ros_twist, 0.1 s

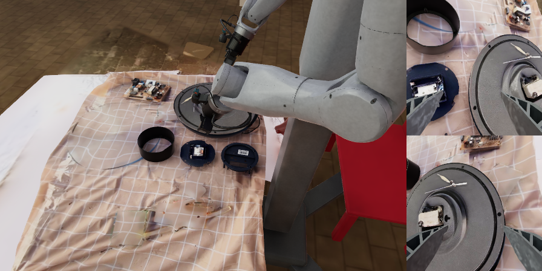R 282 -357 104, 38 38 -84, 10 -92 -37, 75. L 289 -51 112, 38 -35 -86, -10 -94 34, 76. Camera 148 642 752, 15 -69 -71, -98 -21 0

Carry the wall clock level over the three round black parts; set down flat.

right_twist: {linear: {x: 0.034, y: -0.058, z: -0.034}, angular: {x: 0.09, y: 0.11, z: -0.03}}
right_gripper: {position: 0.075}
left_twist: {linear: {x: 0.014, y: -0.100, z: -0.023}, angular: {x: -0.12, y: 0.17, z: 0.01}}
left_gripper: {position: 0.075}
